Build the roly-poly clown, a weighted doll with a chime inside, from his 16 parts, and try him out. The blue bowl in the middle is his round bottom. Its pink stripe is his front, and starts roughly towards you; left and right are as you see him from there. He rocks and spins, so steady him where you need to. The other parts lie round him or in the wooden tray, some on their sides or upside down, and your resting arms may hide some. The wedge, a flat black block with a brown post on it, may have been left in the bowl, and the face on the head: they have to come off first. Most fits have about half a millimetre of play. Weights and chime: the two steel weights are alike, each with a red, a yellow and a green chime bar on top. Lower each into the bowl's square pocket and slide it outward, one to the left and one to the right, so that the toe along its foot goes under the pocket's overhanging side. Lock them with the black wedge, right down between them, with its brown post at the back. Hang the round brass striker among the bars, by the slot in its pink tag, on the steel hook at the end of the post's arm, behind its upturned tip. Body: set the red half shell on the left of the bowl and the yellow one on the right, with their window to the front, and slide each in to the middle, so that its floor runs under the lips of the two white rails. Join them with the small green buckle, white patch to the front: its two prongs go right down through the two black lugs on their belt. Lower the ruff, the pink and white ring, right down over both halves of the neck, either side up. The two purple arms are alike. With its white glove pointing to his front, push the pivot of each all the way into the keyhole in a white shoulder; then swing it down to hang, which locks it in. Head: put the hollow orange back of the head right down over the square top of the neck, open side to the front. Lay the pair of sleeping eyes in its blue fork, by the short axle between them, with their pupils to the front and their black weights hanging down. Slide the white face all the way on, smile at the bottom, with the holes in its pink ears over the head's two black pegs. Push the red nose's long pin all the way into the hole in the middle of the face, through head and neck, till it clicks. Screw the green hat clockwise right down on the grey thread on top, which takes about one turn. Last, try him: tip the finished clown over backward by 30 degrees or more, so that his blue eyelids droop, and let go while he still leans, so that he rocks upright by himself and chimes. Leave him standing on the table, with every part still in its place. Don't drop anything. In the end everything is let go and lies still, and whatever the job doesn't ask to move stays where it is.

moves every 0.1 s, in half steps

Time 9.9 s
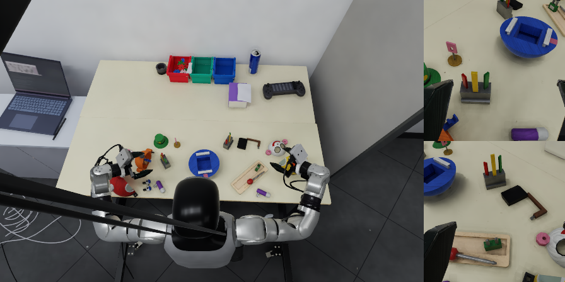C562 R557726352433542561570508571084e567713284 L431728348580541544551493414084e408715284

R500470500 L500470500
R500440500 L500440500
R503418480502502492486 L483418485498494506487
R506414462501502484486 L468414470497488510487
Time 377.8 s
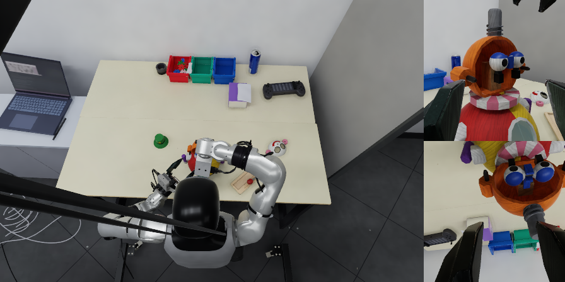C562 R493701349500591542403491521041e535658310 L472721342567470568571500429065e409717287

R557450515485532525500
R551456519485532525500
R545468524485532527500
R542476528485532527500e514502493
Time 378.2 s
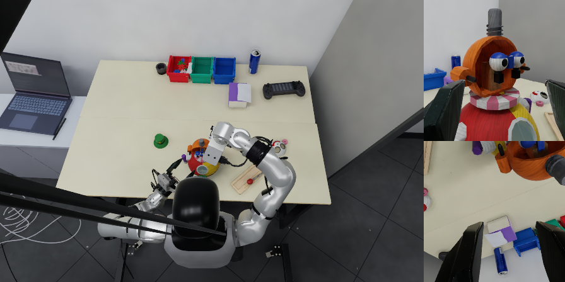C562 R502693353494593535412478542041e541659308 L472721342567470568571500429065e409717287

R540484528486532529500e510500493
R542490528485534527500
R542496528486534529500
R541500526486534529500
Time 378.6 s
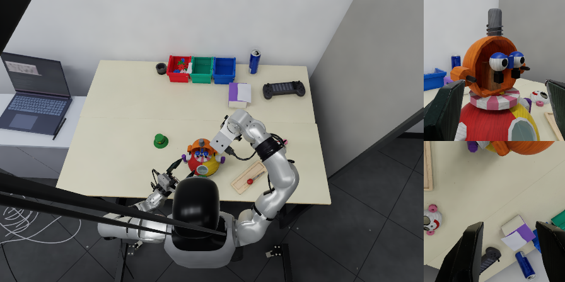C562 R510690358484594530427468560041e544660308 L472721342567470568571500429065e409717287

R543506524488536529500
R545510520490534529500
R547520515490534529500
R549528511490534531500
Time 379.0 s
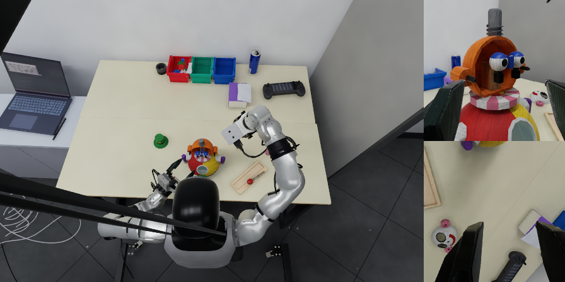C562 R519692361473592530449461576041e549664306 L472721342567470568571500429065e409717287

R550540503490532529500
R550552495491528527500
R532544494493518518500
R526548491497522516500
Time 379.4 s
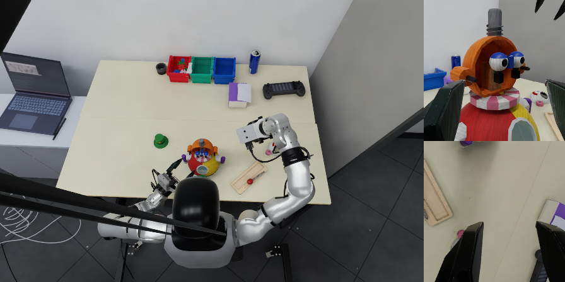C562 R528699361465588532470457585041e556668302 L472721342567470568571500429065e409717287

R528556490499528518500
R526558493501538518500
R512550499501538514500
R506542504503540512500
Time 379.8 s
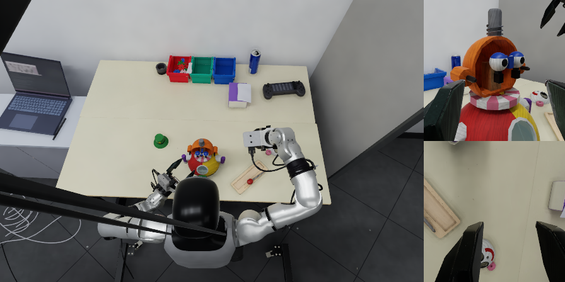C562 R533707360464583542496454589041e561672296 L472721342567470568571500429065e409717287

R506538506505540512500
R506538506505540512500
R506538506505542512500
R506538504503542514500
